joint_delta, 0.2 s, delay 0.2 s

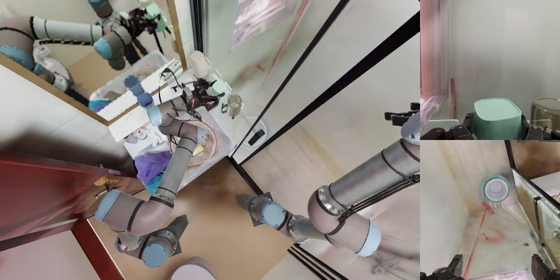R joints -140 -101 -21 -131 111 -47, 262 -674 842, 46 1 -89, -2 100 1, 87. L joints 52 -60 77 -187 -132 186, 606 -217 616, 17 -98 -13, -98 -18 3, 59. Camera 228 -50 1459, 20 -7 -98, -31 -95 0

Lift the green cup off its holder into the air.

R542569432517514535501 L505470440590496499460
